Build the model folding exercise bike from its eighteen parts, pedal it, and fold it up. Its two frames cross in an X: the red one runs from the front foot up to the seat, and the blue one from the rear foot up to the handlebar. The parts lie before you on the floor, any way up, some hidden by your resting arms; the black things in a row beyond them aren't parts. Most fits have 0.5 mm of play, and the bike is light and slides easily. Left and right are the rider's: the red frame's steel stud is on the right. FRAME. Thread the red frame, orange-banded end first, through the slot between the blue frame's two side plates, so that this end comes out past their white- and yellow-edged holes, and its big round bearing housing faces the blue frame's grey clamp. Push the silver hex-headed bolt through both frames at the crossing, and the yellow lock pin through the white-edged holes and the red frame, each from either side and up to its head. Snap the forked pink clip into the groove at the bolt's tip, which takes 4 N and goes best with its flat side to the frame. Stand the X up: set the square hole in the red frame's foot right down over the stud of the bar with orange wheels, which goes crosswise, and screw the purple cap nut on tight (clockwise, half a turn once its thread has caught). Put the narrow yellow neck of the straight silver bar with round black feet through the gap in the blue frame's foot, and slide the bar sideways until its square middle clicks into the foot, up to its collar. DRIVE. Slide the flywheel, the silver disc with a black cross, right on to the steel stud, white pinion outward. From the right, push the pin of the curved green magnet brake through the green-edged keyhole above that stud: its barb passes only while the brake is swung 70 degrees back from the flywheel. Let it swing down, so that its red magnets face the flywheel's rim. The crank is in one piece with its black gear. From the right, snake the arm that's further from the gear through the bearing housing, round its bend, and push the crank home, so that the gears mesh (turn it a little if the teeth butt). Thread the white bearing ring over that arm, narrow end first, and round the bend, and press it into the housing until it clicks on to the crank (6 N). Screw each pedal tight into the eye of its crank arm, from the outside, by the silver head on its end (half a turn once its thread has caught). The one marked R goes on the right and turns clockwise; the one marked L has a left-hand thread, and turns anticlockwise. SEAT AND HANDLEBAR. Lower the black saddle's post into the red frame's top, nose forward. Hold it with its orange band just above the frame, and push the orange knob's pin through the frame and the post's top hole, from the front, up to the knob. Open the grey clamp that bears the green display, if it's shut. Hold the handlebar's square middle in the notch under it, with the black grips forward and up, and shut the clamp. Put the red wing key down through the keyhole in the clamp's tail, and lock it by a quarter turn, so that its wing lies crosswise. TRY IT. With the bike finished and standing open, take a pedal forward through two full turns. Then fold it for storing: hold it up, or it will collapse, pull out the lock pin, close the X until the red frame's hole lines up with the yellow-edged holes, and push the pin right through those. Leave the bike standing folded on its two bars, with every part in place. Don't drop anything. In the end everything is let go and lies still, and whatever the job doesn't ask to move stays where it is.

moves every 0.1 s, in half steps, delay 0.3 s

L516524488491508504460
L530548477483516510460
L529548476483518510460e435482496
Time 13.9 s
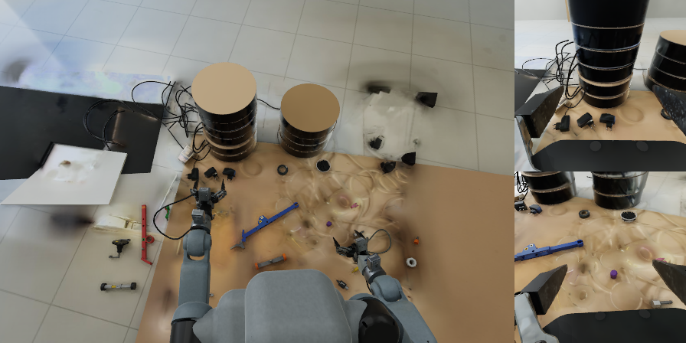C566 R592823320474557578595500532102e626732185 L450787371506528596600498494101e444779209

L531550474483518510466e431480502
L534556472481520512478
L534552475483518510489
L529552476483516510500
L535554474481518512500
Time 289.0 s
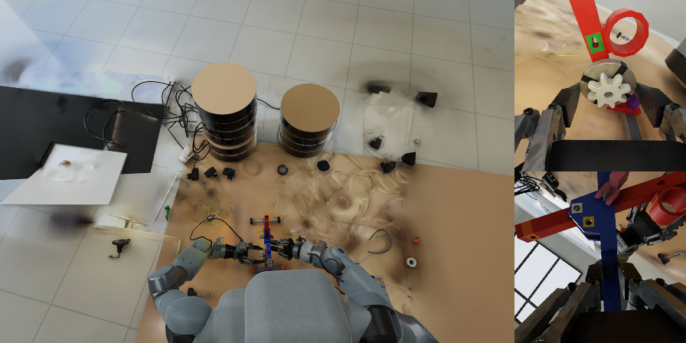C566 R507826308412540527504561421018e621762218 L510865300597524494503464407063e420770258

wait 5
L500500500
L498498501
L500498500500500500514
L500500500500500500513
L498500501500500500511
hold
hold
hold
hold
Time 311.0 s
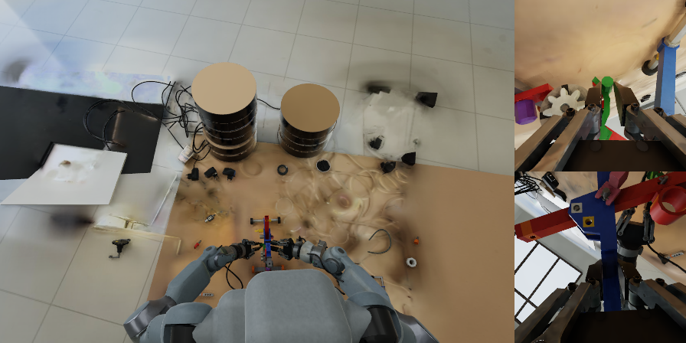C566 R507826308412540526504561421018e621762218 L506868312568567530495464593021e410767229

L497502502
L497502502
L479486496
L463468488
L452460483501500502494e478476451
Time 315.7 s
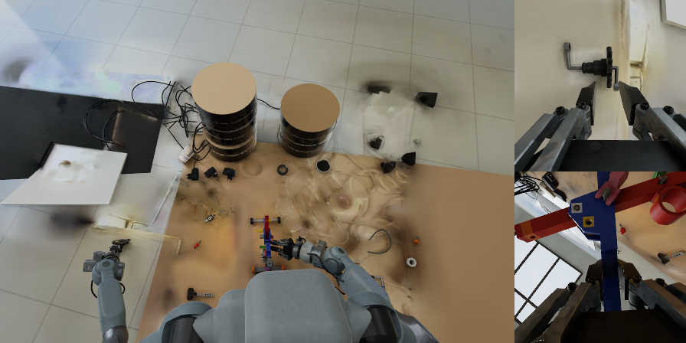C566 R507826308412540526504561421018e621762218 L333856306466584542512460591027e400753205

L498516507501498502500
L496514505
L498516507500498503500
L495514506
L499512506
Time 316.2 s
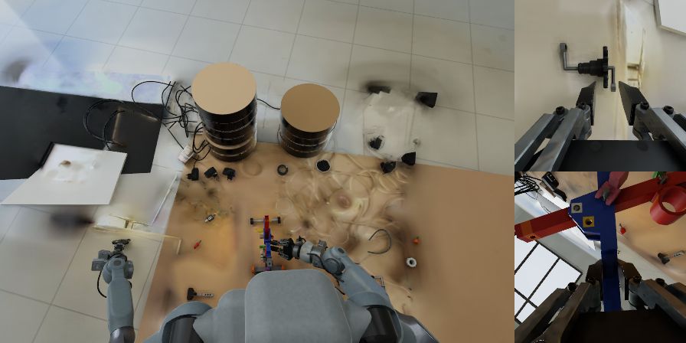C566 R507826308412540526504561421018e621762218 L334857308460581542513459590027e403755205

L500506503
hold
hold
hold
hold
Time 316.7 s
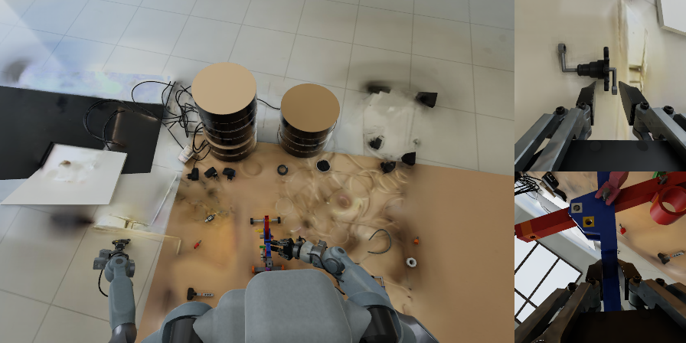C566 R507826308412540526504561421018e621762218 L333860309459581542513460591027e403757207

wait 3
L492514506501498502492
L485526514501498502492
L487530512500500500494
L489520508
L492518506
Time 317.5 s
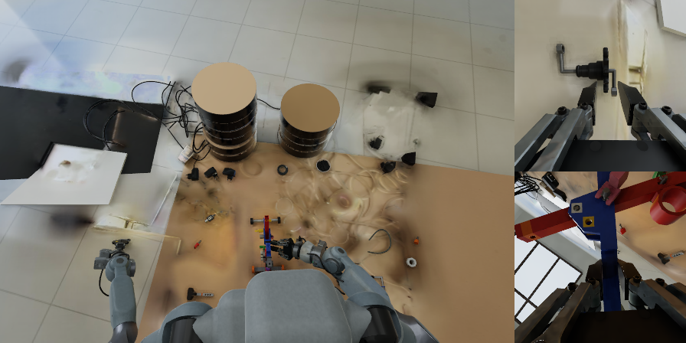C566 R507826308412540526504561421018e621762218 L333861310458580542513459590023e404758208

L493514508
L495514506
L496512505
L496512505
L496512505
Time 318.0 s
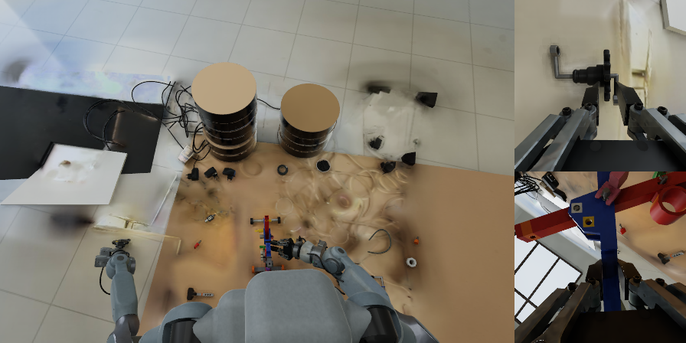C566 R507826308412540526504561421018e621762218 L330866312458580542513459590019e404760214

L496510505
L498508501
L500504500
hold
L501500502500500500480
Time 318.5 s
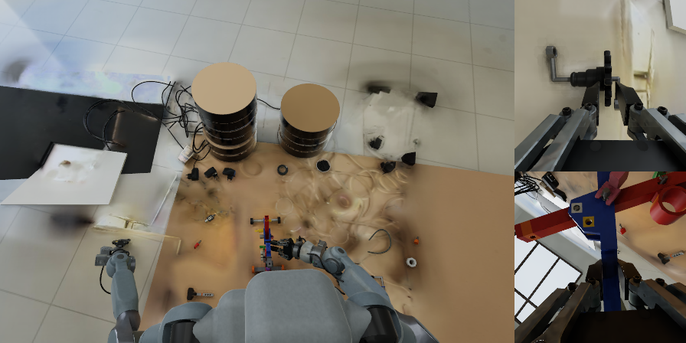C566 R507826308412540526504561421018e621762218 L329869313458580542513459590019e404761217

L501500502500500500480
L501500502500500500490
L502500499500500500493
L502500499500500500493
L500500500500500500493
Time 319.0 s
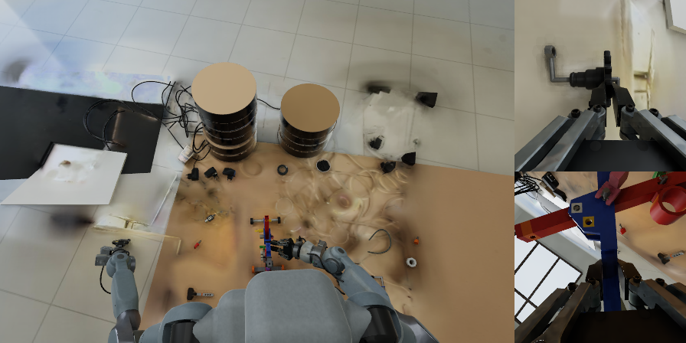C566 R507826308412540526504561421018e621762218 L329869314458580542513459590007e404761217

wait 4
L502452499
L502404499
L520392510506516505493
L546410518512532509493
L564446505510538510493
L561460502510538510493
L559466506512536509493
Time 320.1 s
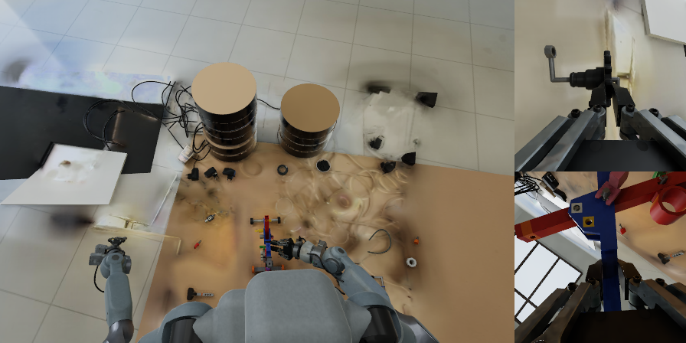C566 R507826308412540526504561421018e621762218 L332854314459579546519458589008e401755208

L557472502512536509493
L554474502512538509493
L551476502512538509493
L550478503513536508493
L550482503513536508493
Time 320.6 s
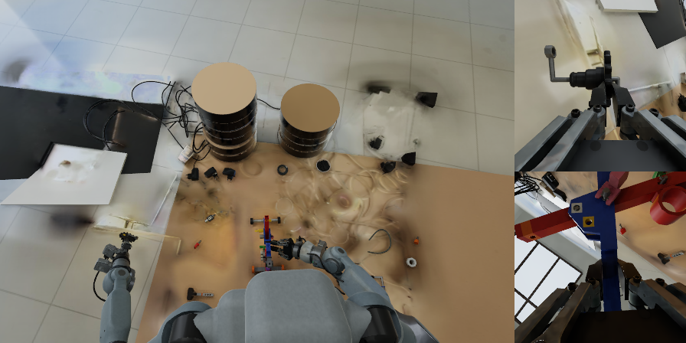C566 R507826308412540526504561421018e621762218 L348845315473570566550452572008e400745195

L547486500512536509493
L544488499512536509493
L543488500513536508493
L542490499512536506493
L540492500510536507493
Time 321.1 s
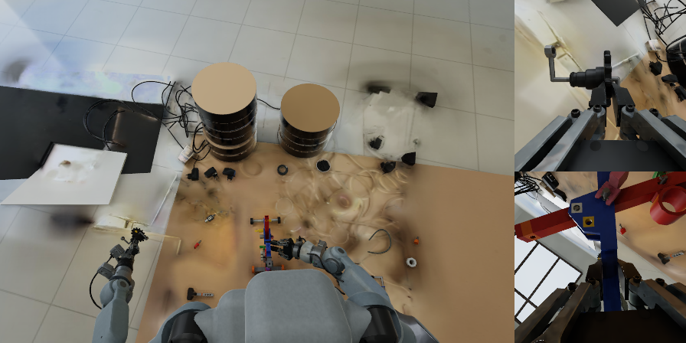C566 R507826308412540526504561421018e621762218 L361840317493559580574449544008e397739192

L540490503513536508493
L539490506513536508493
L538494504510534507493
L536492505512536506493
L539492506512536506493
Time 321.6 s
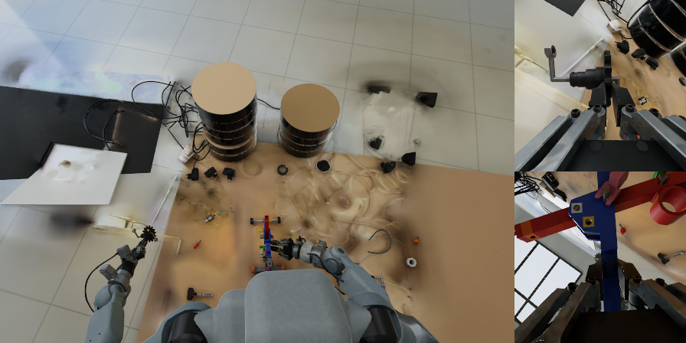C566 R507826308412540526504561421018e621762218 L374837317519550585586451510008e393737196

L535496504510536507493
L536496505510536507493
L533496508510536507493
L536494508510536507493
L533496508512536509493
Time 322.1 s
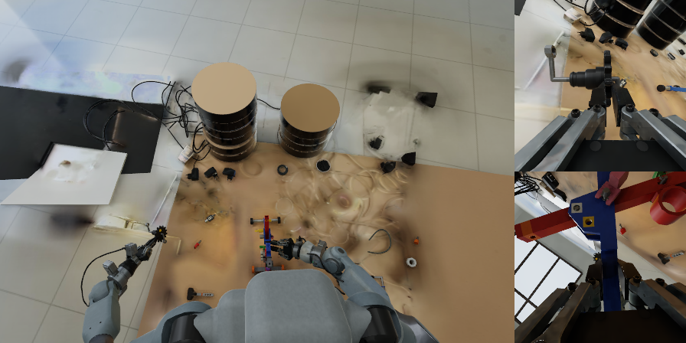C566 R507826308412540526504561421018e621762218 L386836317544543578586456475008e391740205

L533496508510538507493
L534498509509536508493
L536500511509536508493
L539500506509536508493
L537500510509536508493
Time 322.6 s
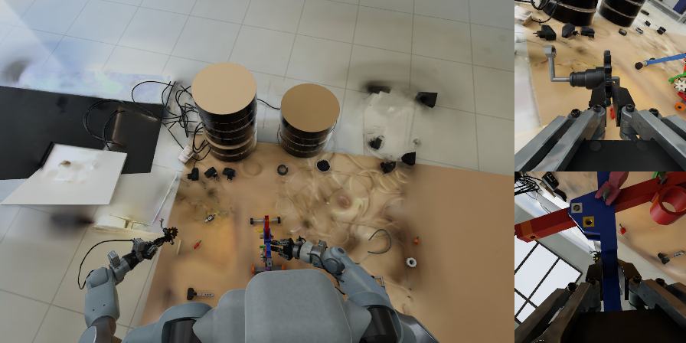C566 R507826308412540526504561421018e621762218 L397836318567541562575465443008e390745218

L539502508506538508493
L538502511506536508493e496498565
L536502511507536510493e496492561
L536506501504538512493
L536504505504538512493
